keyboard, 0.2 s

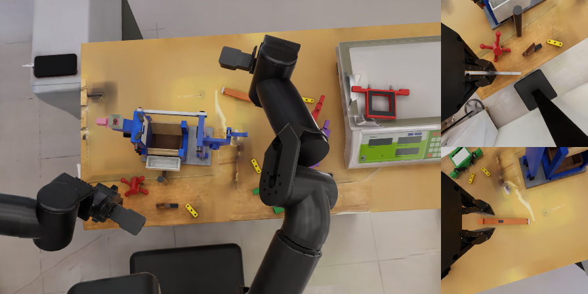R 119 1056 378, 1 100 0, 30 0 95, 36. L -295 1081 63, -1 100 -1, -48 -2 -88, 8. Camera 1113, 0 98 21, 100 0 0

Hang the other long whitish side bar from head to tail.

R> x1 L> d3 r22 w2 k1 q2 l7 x8
